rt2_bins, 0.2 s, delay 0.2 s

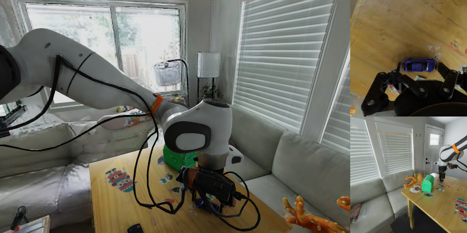R 604 -173 6, -2 0 -100, -50 87 1, 88. Camera 315 -482 480, 46 81 -37, 86 -50 -2

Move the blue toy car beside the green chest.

0 128 128 128 128 127 129 150
